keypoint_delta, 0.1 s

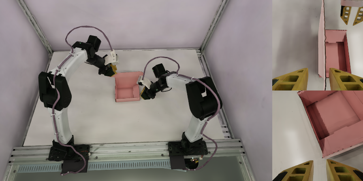R 42 827 484, -67 75 0, 27 24 93, 13. L -115 716 573, 67 74 5, 8 -1 -100, 24. Camera 900, 1 85 53, 100 -1 0

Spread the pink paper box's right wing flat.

R493480501520519519536518522 L473476492500499500502501491
